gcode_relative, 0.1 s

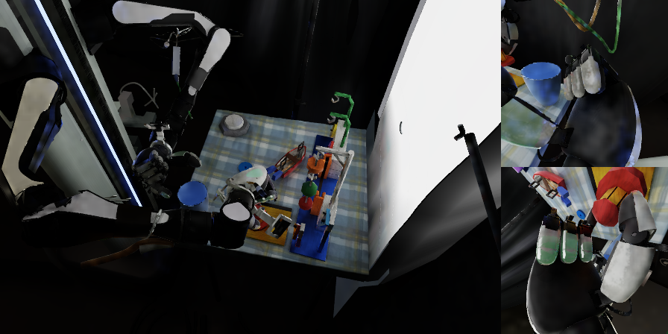R 433 -174 94, -18 -1 -98, 8 -100 0, 34, tips 49 107 69, 59 55 80, 27 85 -4, 45 78 -12, 57 81 -32. L 234 -136 139, 91 -41 -7, -41 -91 -5, 89, tips 31 -132 75, 37 -17 85, 18 -76 6, 34 -76 -8, 48 -75 -21. Camera 505 -573 815, -13 59 -79, 98 21 0

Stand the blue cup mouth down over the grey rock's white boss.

T1 G91 G1 X0.0 Y0.0 Z0.0 A0.0 B0.0 C0.0 S19.3
T2 G91 G1 X0.5 Y-1.4 Z-2.9 A-0.5 B1.0 C0.4 S94.5
